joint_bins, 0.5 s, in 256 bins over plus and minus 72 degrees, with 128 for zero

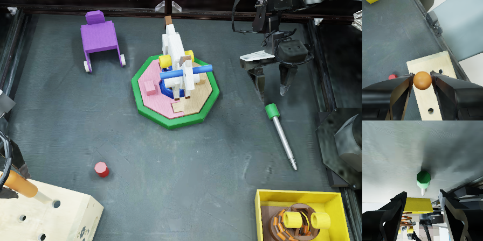R joints -49 18 26 18 86 -161, 129 -265 54, -66 -19 -73, 26 -96 1, 50. L joints -30 -27 21 0 64 0, -160 190 287, -27 -45 -85, -87 50 1, 19. Camera -261 -11 699, 44 -4 -90, 1 -100 5

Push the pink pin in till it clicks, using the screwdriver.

128 128 128 128 128 128 217 127 128 131 129 126 128 0
